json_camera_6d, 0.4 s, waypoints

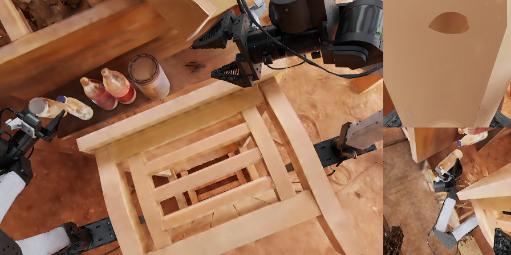R 31 -130 504, -85 9 52, 48 53 70, 79. L -404 -58 780, 56 -78 28, 79 60 9, 51. Camera 890, -9 -25 -97
{"right": {"position": [0.031, -0.130, 0.504], "rotation": [0.219, -0.842, 0.493, 0.482, 0.533, 0.696], "gripper": 0.079}, "left": {"position": [-0.404, -0.058, 0.780], "rotation": [0.233, -0.170, -0.958, 0.793, 0.603, 0.086], "gripper": 0.051}}

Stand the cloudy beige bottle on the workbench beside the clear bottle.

{"right": {"position": [0.036, -0.126, 0.501], "rotation": [0.185, -0.850, 0.492, 0.489, 0.514, 0.705], "gripper": 0.079}, "left": {"position": [-0.483, -0.037, 0.879], "rotation": [-0.029, -0.362, -0.932, 0.870, 0.449, -0.202], "gripper": 0.033}}
